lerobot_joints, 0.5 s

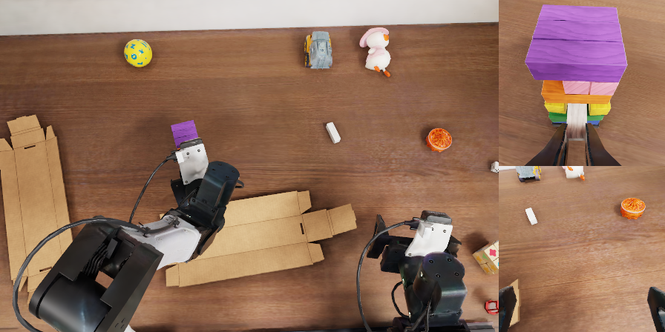R joints 2 4 7 -31 8 7, 212 -267 116, 88 -11 -47, -15 -99 -4, 100. L joints -33 101 35 24 -39 -31, 372 134 56, 81 22 -54, 27 -96 1, 14. Camera 33 30 896, 37 -1 -93, -3 -100 0
{"right_j1.pos": 2.2, "right_j2.pos": 4.3, "right_j3.pos": 7.1, "right_j4.pos": -30.7, "right_j5.pos": 8.3, "right_j6.pos": 6.8, "right_grip.pos": 100, "left_j1.pos": -33.4, "left_j2.pos": 101.5, "left_j3.pos": 34.8, "left_j4.pos": 23.9, "left_j5.pos": -38.8, "left_j6.pos": -30.7, "left_grip.pos": 14}

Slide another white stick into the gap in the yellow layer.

{"right_j1.pos": 2.2, "right_j2.pos": 4.3, "right_j3.pos": 7.1, "right_j4.pos": -30.7, "right_j5.pos": 8.3, "right_j6.pos": 6.8, "right_grip.pos": 100, "left_j1.pos": -32.1, "left_j2.pos": 102.5, "left_j3.pos": 36.0, "left_j4.pos": 24.2, "left_j5.pos": -37.7, "left_j6.pos": -29.4, "left_grip.pos": 9}
